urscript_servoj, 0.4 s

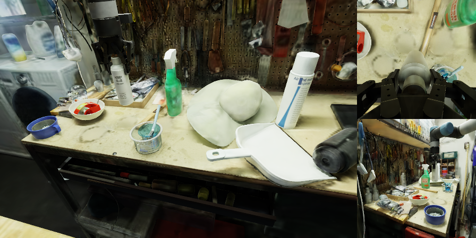R joints -216 -81 85 -94 -90 -38, 525 -222 239, -1 0 -100, 3 -100 0, 48. Camera -20 -600 443, 79 27 -55, 27 -96 -7
servoj([-3.7773, -1.4161, 1.4903, -1.6391, -1.5721, -0.6694])
rq_move(110)

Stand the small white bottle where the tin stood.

servoj([-3.6678, -1.3839, 1.6901, -1.8781, -1.5718, -0.5604])
rq_move(230)
